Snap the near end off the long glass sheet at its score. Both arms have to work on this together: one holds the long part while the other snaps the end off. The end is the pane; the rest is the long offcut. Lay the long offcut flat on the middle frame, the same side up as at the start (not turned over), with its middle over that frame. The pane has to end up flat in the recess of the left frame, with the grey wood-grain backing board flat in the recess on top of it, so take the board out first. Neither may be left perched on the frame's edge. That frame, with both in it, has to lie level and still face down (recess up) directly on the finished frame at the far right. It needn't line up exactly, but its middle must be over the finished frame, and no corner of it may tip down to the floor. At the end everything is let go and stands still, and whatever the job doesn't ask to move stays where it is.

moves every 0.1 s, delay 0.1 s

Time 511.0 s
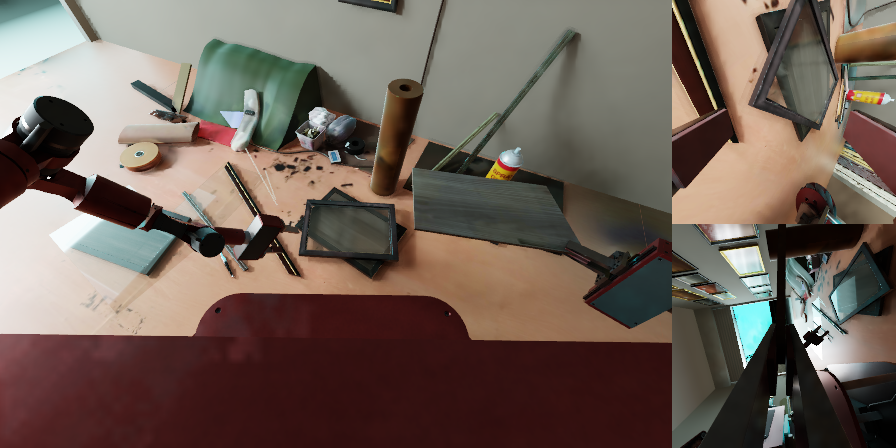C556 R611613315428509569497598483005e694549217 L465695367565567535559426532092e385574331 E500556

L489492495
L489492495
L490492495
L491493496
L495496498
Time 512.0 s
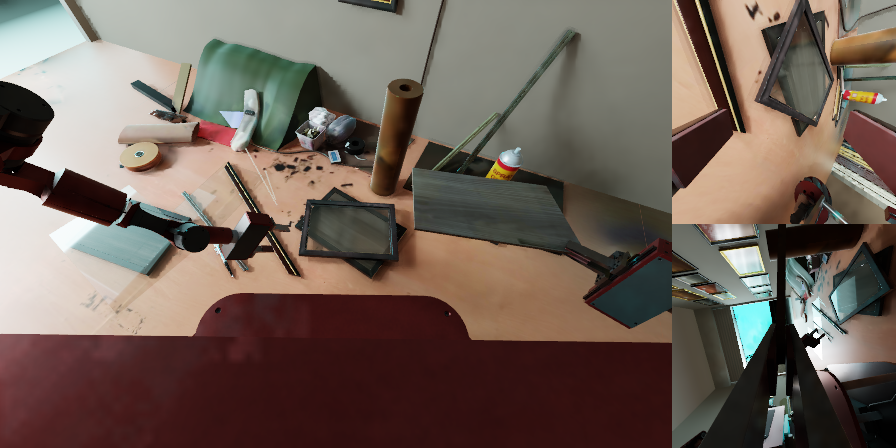C556 R611613315428509569497598483005e694550218 L459690364565567536559426532092e376569330 E500556

R501504502e501503502
R501514509e502512509
R501528517499501500497e504525519
R498542523498502501497e503536529
R493553529497501501497e501546538
R486562533e495554546
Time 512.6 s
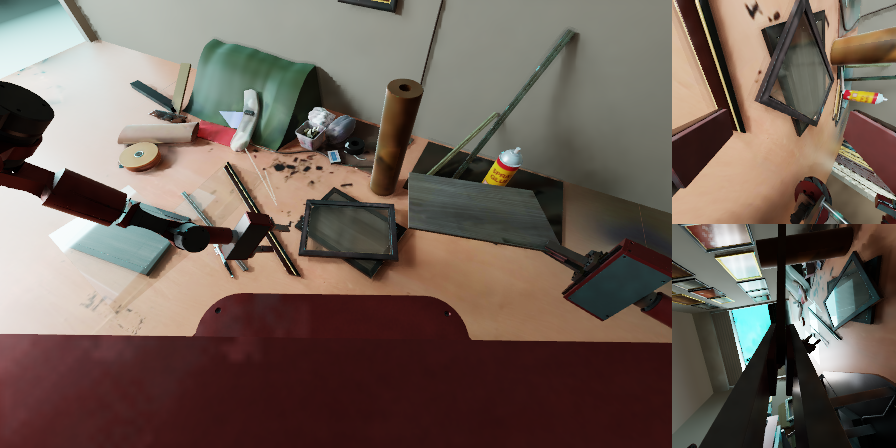C556 R612628323430511570496598481005e694562228 L459690364565567536559426532092e376569329 E500556

R476568537498499499497e488558553
R465570539498498498497e480559558
R455570539498497497497e471559561
R446566539499497496497e462555561
R439559538501496496497e454551560
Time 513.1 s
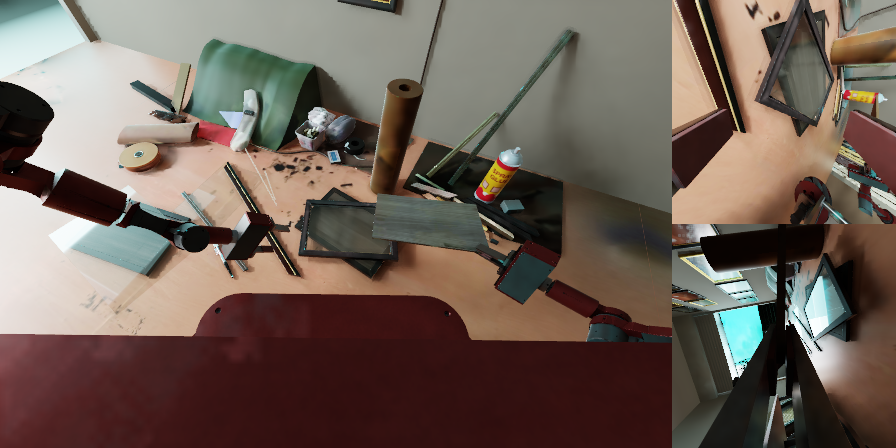C556 R596666344429517568502597477005e684592257 L459690364565567536559426532092e376569329 E500556

R434551535502495496497e448544557
R432542532503495495497e445536551
R434532529504495495497e446529544
R440524523504495496497e449522536
R449516518503496497497e457515528
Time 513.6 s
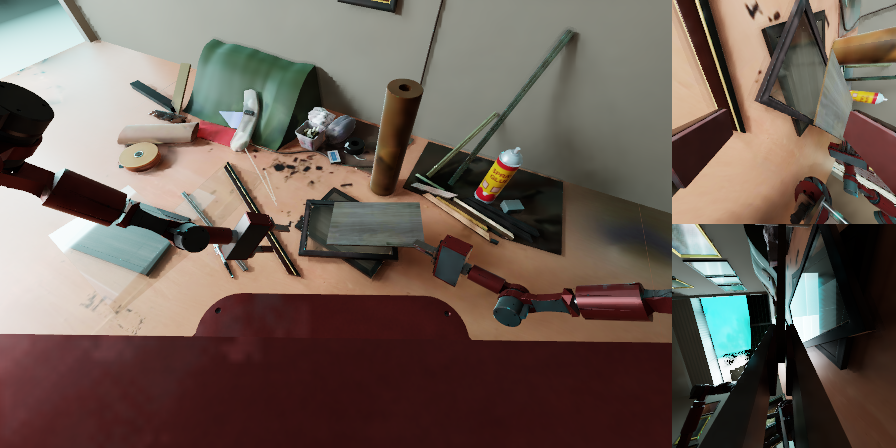C556 R563691362425521563513598483005e659613284 L459690364565567536559426532092e376569329 E500556

R461508514503497497497e468509520
R477504508502498498497e481505511
R491501502e493502504
hold
hold
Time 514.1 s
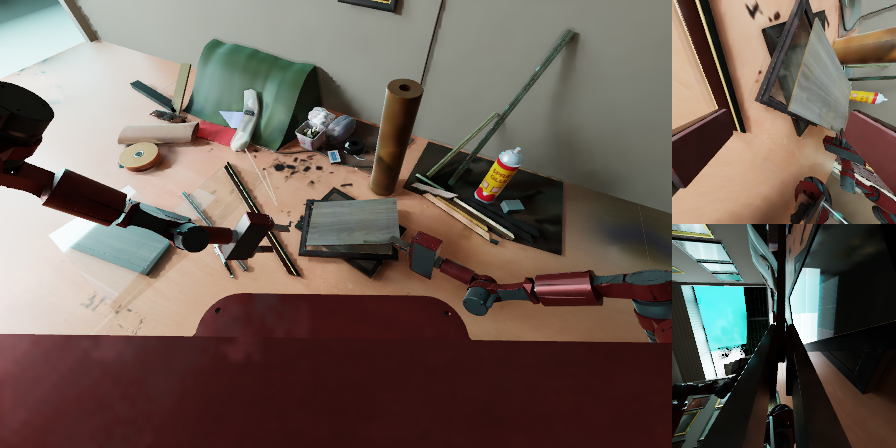C556 R548694367423521561516598487005e646617293 L459690364565567536559426532092e376569329 E500556

hold
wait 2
R497504501
R493509502
R491510502
R492508501
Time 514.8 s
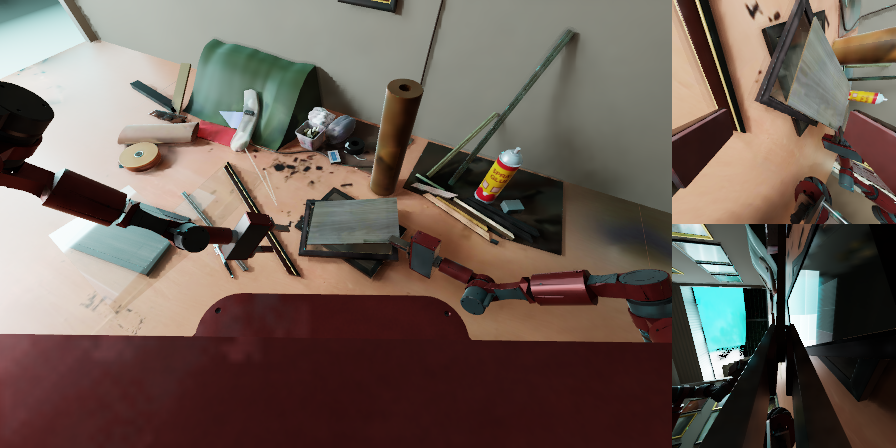C556 R548696369424521561517598487005e643618293 L459690364565567536559426532092e376569329 E500556

R496507503
R498508506
R498508506
R498506504
R499505504
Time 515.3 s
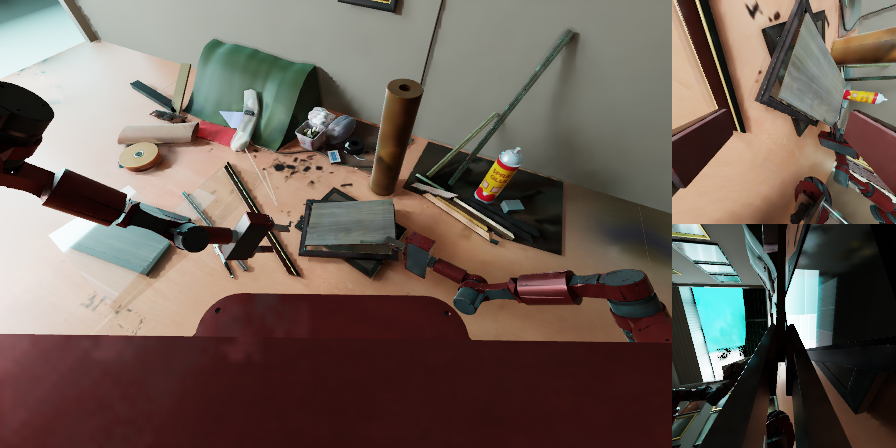C556 R546700371424521561517598487005e638621295 L459690364565567536559426532092e376569329 E500556

R499505505
R497504504
R496501502
R496500502
R497500502
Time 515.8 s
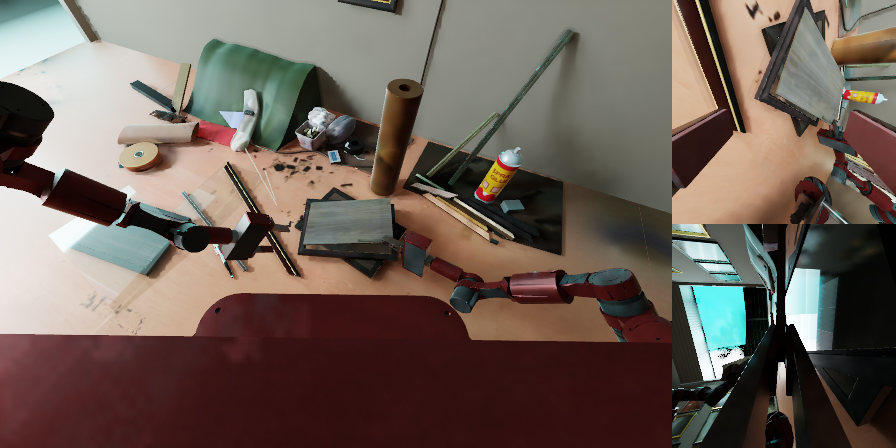C556 R544702372423521561517598488005e635622296 L459690364565567536559426532092e376569329 E500556

R497500502496500495527
R498501502491501490527
R498502504489501488539
R496505505489500487531
R493504506489500487537
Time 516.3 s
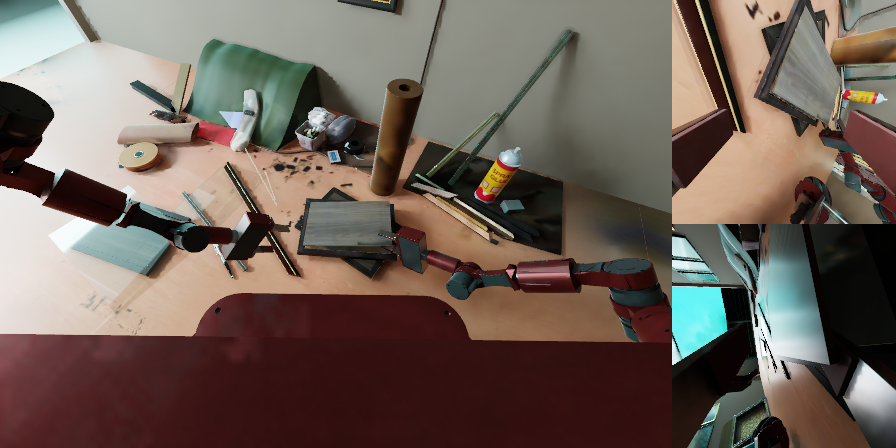C556 R543704374428537558529593477056e638617298 L459690364565567536559426532092e376569329 E500556

R491503507488500487530
R493506505488501488506
R496508505490501488500
R501503502495500493500
R504498499499499498500
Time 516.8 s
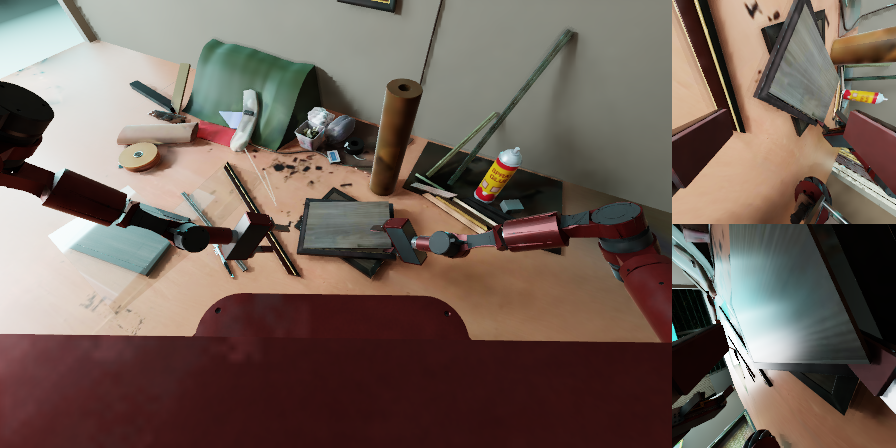C556 R541708376442566547551575458093e628599316 L459690364565567536559426532092e376569329 E500556

R508501496
R508501495499499499500e510502496
R507500495
R507498496
R507499495
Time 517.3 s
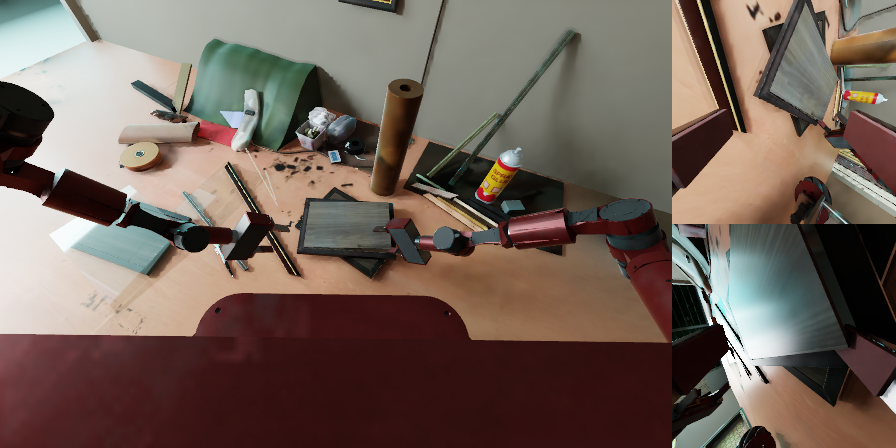C556 R544708374442568546554574459093e630597317 L459690364565567536559426532092e376569329 E500556

R507499495
R507496494
R508492494
R509490495
R509490494
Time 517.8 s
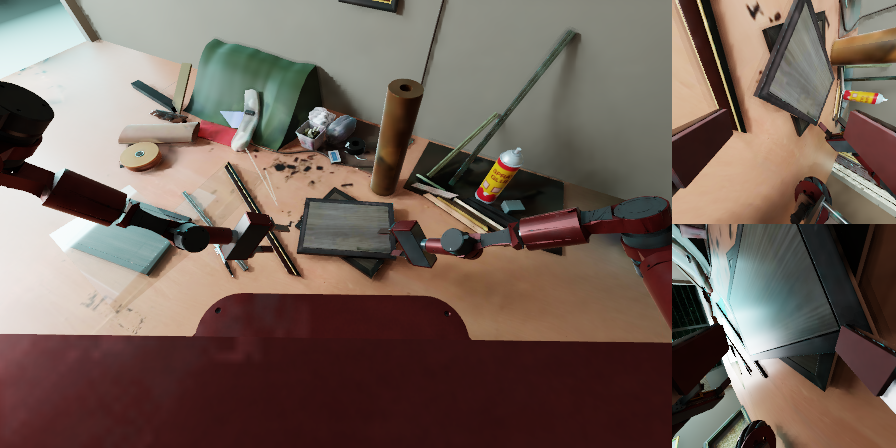C556 R547706371442567546553574459093e634595316 L459690364565567536559426532092e376569329 E500556

R509490494
R508491495
R508491495
R508491494
R509491494
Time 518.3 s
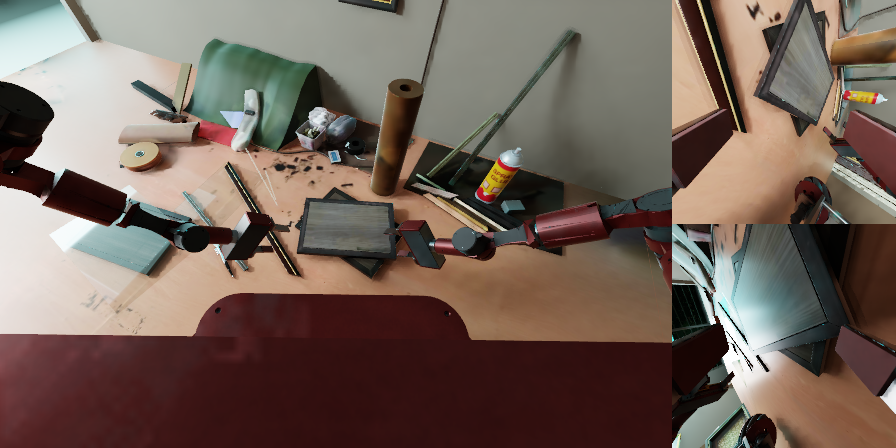C556 R552700368442567546553574459093e640589316 L459690364565567536559426532092e376569329 E500556

R509490494
R509490494
R508491494
R505496497
hold
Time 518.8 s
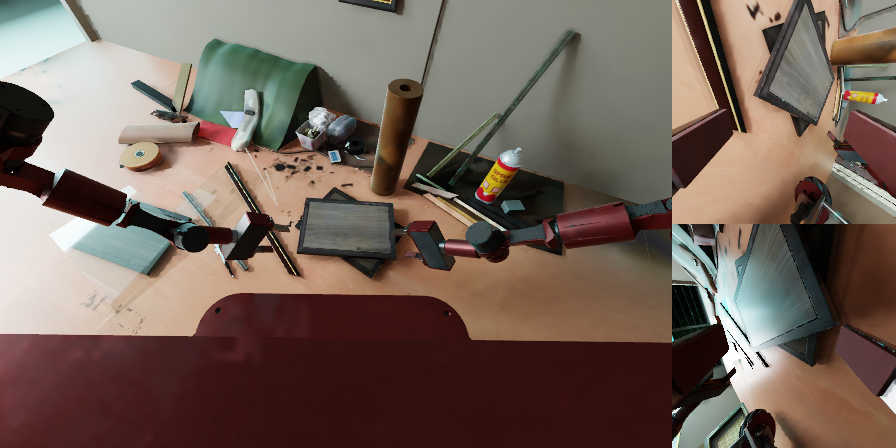C556 R557696365443568546554574459093e647587313 L459690364565567536559426532092e376569329 E500556

hold
hold
hold
hold
hold
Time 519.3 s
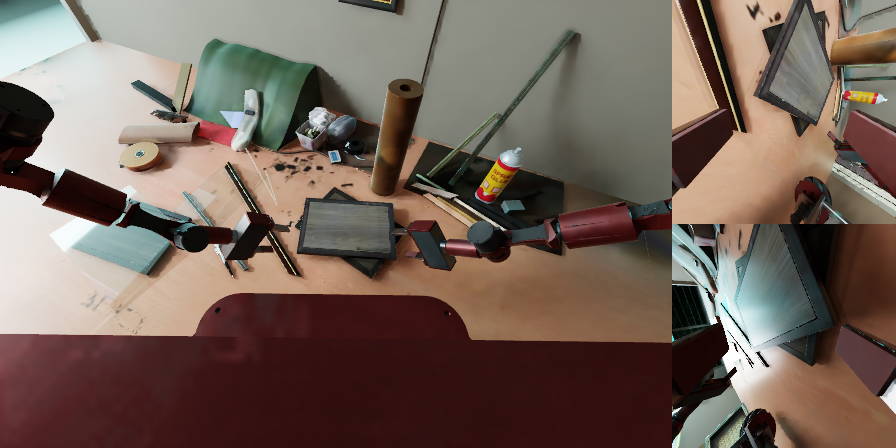C556 R557696365443568546554574459093e647587312 L459690364565567536559426532092e376569329 E500556

hold
hold
hold
hold
hold
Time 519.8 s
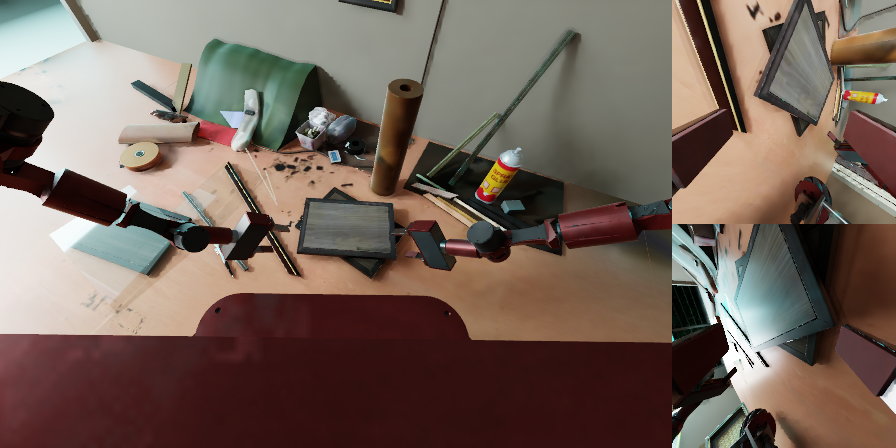C556 R557696365443568546554574459093e647587312 L459690364565567536559426532092e376569329 E500556

hold
hold
hold
hold
hold
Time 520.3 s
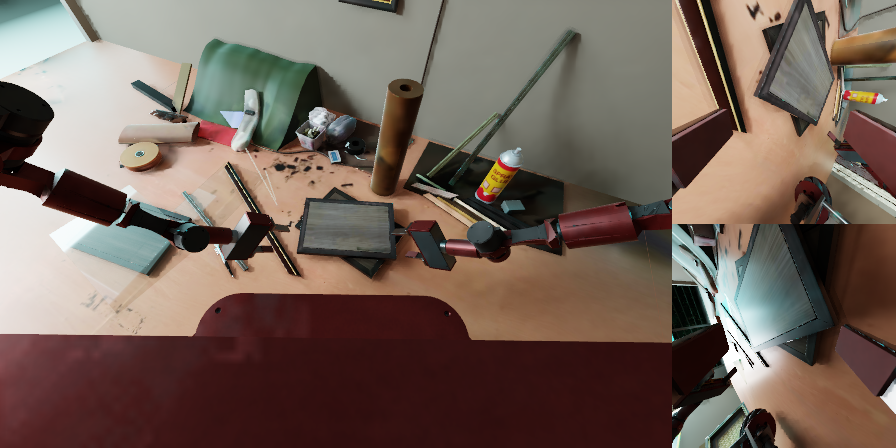C556 R557696365443568546554574459093e647587312 L459690364565567536559426532092e376569329 E500556

done
